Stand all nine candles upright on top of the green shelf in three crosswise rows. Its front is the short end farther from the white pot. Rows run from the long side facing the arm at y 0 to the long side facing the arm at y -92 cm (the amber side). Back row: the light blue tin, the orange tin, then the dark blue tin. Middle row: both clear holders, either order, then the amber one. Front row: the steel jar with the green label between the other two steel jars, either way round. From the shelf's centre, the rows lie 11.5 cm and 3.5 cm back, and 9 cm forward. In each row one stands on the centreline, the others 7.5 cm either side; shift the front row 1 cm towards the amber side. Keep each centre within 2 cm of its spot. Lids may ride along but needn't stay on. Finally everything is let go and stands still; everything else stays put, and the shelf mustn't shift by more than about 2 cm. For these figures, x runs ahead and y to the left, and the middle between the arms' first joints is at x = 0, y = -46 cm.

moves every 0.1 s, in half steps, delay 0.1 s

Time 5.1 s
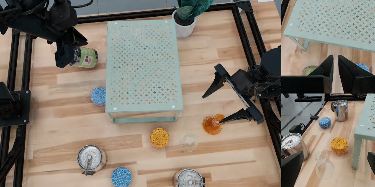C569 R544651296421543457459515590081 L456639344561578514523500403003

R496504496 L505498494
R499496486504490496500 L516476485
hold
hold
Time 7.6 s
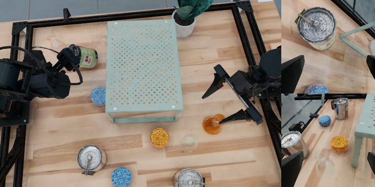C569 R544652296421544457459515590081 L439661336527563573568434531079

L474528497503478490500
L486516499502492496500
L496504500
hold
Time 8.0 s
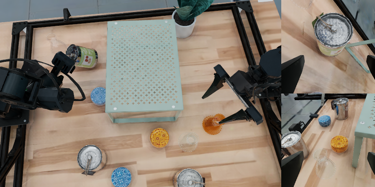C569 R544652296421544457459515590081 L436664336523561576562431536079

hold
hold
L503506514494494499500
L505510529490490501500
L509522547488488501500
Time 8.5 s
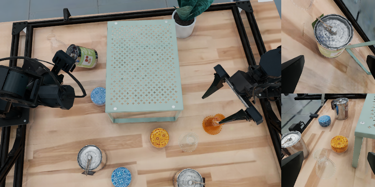C569 R544652296421544457459515590081 L436665339520563575561432541079

L510532559488488499500
L508542563492492499500
L506546561
L507540549
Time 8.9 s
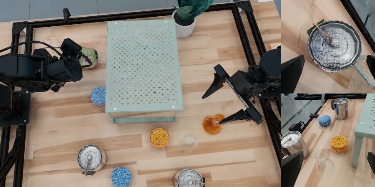C569 R544652296421544457459515590081 L438673351516567572558435548079

L506532541
L503520526
L500514516
L501508506
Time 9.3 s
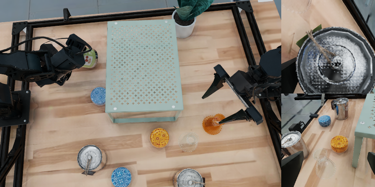C569 R544652296421544457459515590081 L438678357516567572558435548079

L502504502
hold
hold
hold
L500498500500500500460
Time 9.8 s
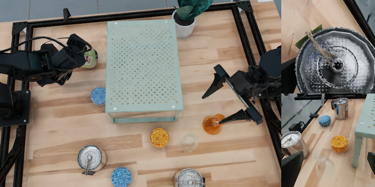C569 R544652296421544457459515590081 L438678357516568572558435548079

L500500500500500500460
L500500500500500500460
L500500500500500500460
L500500500500500500460
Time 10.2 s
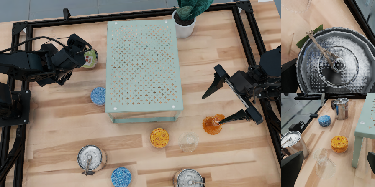C569 R544652296421544457459515590081 L438678357516568572558435548074

R497502490 L500486500
R496506480500498498500 L500472500
R492514455507488493500 L509438493500506500490
R488522435513478487500 L516412483500514502490
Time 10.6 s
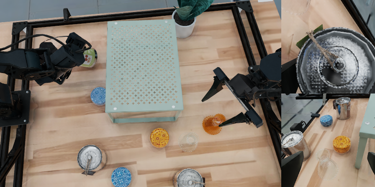C569 R543653291423546455457515589081 L438673357516568571559436548074

R488526420524466482500 L527396471499534510490
R488528418532458477500 L534392461496548518490
R490528417536452478500 L541402456498560522490
R492530419538452480500 L541412456500564522490
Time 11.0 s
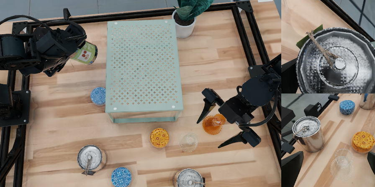C569 R541658275445566449435506576081 L445653349529572563577444529074

R490528423532462485500 L545430456502566524490
R489526425525470488500 L547436456504566522490
R493520445515484493500 L551452457508568523490
R495510465506494499500 L555458457512568521490
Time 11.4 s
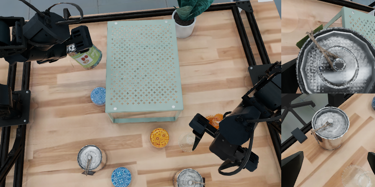C569 R540663262462578450421500561081 L453641342541577549590456494074

R497506486 L560468458516568522490
R498502496 L563476456516568520490
L567484456519568516490
L568488459521568514490
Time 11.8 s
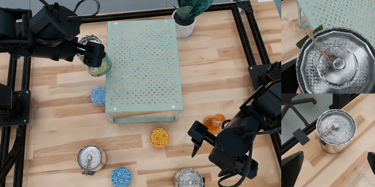C569 R539664259462579452420499560081 L465636333550580535581472448074

L574492459523568512490
L576494459525566509490
L587496454526564505490
L595496451524564502490
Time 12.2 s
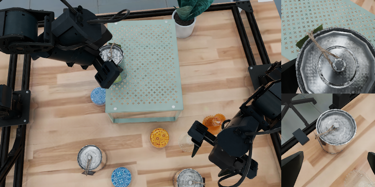C569 R539664259462579452420499560081 L482635324557580520545490411074

L595498453518550502490
L589498457514536499490
L563498470506516499490
L540500482502506498490
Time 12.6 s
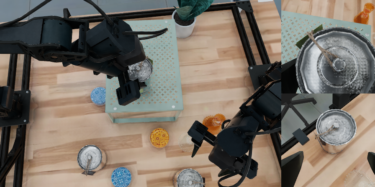C569 R539664259462579452420499560081 L499636315561579511518500402074

L517498494
L504498498
L502496500
hold
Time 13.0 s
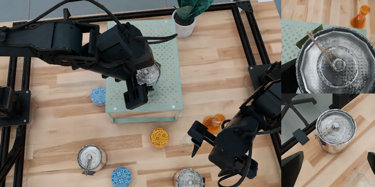C569 R539664259462579452420499560081 L501636315561579511518500402074

L500496500
L500496500
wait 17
R493508493 L500510502
R487516489 L500520502
R474534475 L502528500
R463548464 L502530500
R464552460 L500526498
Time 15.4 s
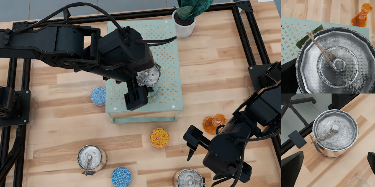C569 R535671255463579452420499560081 L502641315561578511519499402074

R469546465498502500500 L500522500
R475538467 L500512500
R479532472 L500510500
R486522480 L498510500
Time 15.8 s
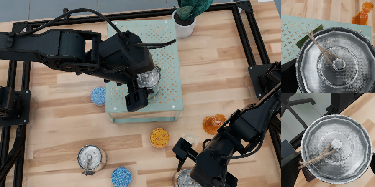C569 R530679249463579452421500561081 L502643315562578511519499402074

R489514487 L498508500
R495506493 L500508500
L500508500
L498506500
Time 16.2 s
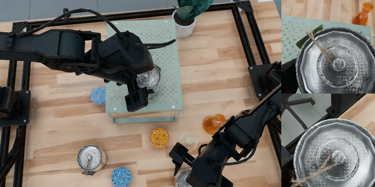C569 R528681247462579451421500561081 L502643315562577511519499402074

L498506500
L498506500
L500504500
L500504500
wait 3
R500500500500500500460 L500502500500500500514
R500498500500500502460 L498502500500500500507
R500500500500500500460 L498504500500500502506
